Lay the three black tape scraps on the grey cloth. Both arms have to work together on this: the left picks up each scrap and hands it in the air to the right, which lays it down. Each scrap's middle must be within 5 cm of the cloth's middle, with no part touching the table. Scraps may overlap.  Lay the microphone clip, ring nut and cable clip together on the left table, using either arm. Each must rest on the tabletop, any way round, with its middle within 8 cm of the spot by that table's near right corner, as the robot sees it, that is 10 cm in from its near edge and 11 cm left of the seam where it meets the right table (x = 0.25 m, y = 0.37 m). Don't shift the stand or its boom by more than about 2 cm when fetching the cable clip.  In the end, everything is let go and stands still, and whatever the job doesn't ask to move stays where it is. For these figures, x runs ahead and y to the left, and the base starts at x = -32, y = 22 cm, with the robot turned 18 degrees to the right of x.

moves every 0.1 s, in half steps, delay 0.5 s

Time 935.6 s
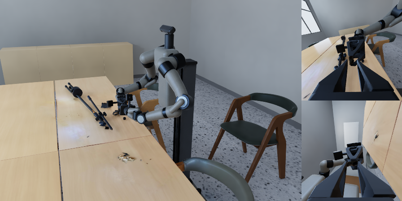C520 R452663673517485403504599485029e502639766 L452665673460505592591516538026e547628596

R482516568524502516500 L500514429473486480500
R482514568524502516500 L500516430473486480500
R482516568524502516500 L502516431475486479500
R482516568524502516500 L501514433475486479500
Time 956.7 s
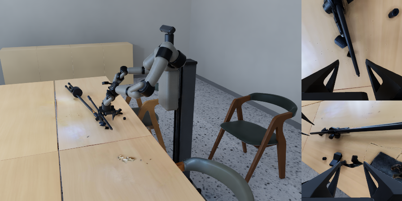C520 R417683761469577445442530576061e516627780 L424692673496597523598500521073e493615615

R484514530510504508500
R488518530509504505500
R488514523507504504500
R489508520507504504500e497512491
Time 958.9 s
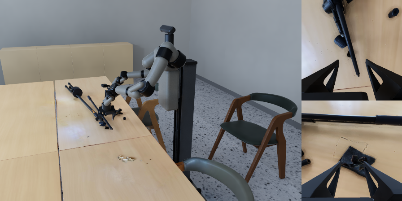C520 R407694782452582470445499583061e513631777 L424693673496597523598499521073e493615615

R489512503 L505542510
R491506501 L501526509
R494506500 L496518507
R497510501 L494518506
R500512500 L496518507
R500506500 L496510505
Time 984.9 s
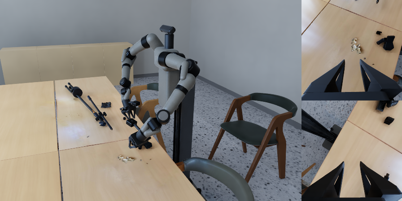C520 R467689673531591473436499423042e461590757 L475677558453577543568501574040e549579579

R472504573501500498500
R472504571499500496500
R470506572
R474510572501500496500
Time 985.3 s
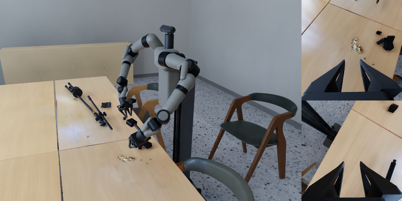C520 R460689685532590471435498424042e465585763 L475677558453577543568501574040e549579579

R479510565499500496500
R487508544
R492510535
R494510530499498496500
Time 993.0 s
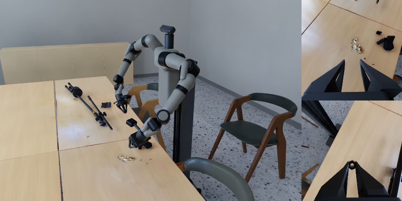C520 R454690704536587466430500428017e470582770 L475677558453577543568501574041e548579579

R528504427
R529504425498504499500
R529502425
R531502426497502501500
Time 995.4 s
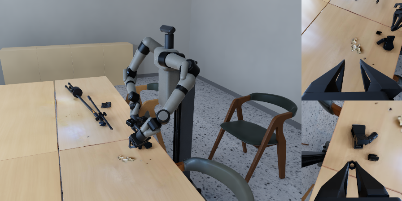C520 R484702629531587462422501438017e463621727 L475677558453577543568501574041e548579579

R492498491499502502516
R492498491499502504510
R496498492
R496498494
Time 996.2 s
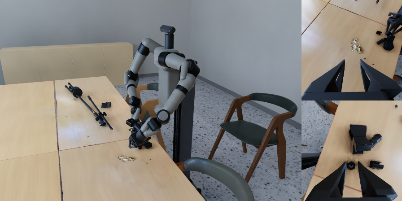C520 R486707625531587461422500438032e465625722 L475677558453577543568501574041e548579579

R480456523
R471456537
R467458542
R465462548
R465460548
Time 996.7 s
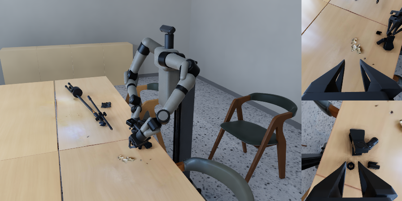C520 R486703625531586460422499438032e464624724 L475677558453577543568501574041e548579579

R464458545
R464458545
R467458544
R469458542
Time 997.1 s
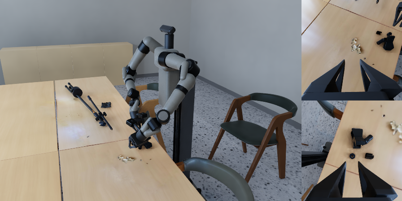C520 R483695630531586460422499437032e461618730 L475677558453577543568501574041e548579579

R475466532
R477476524
R487486513
R493494502
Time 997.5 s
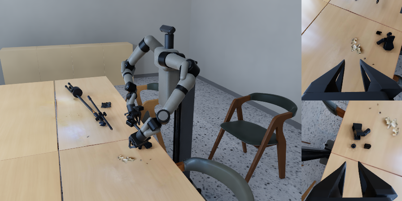C520 R478686639530587461422499438032e459610739 L475677558453577543568501574041e548579579

R497496497
R497496497
R497496497
R497498497
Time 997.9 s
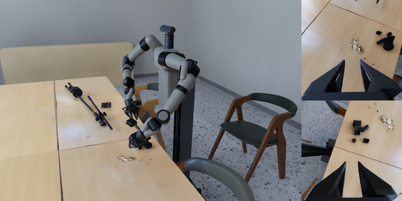C520 R474680647530587461421499438032e458602746 L475677558453577543568501574041e548579579

R497496497
R497496497
R497498497
R497498497
R497498497
R497498497
R497498497
R497496497
R499498497
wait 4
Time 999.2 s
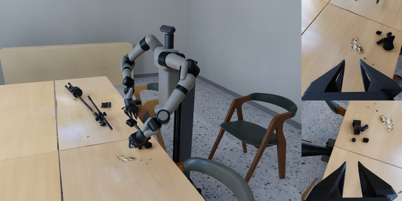C520 R473679647530587461421499438032e458602747 L475677558453577543568501574041e548579579

hold
hold
hold
hold
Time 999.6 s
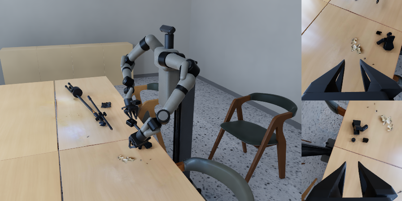C520 R473679647530587461421499438032e458602747 L475677558453577543568501574041e548579579

hold
hold
hold
hold
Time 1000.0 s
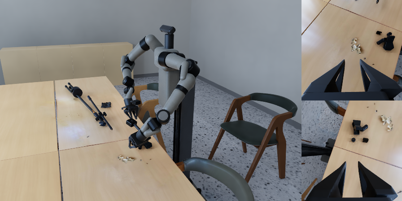C520 R473679647530587461421499438032e458602747 L475677558453577543568501574041e548579579

done
